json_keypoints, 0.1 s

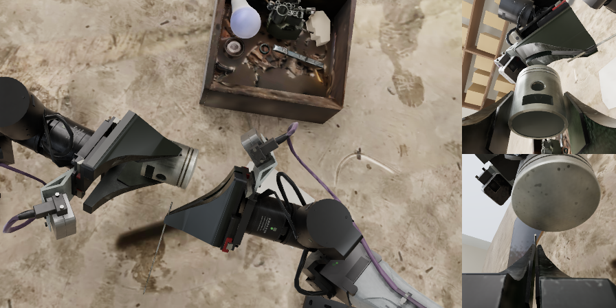R 69 -8 265, -4 100 0, 51 2 -86, 1. L 126 29 289, -15 -99 7, -39 0 -92, 57. Camera 11 3 866, 27 -9 -96, 30 -94 17
{"right": {"points": [74.4, -127.6, 264.6, 64.0, -8.0, 273.8, 74.9, -7.5, 255.5]}, "left": {"points": [143.2, 147.0, 281.5, 110.7, 28.4, 254.0, 140.9, 28.7, 324.7]}}

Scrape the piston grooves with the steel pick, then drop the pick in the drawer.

{"right": {"points": [84.9, -129.0, 256.7, 76.0, -9.1, 263.5, 90.2, -9.0, 249.4]}, "left": {"points": [136.9, 145.2, 290.3, 111.3, 26.8, 295.3, 131.4, 29.0, 324.4]}}
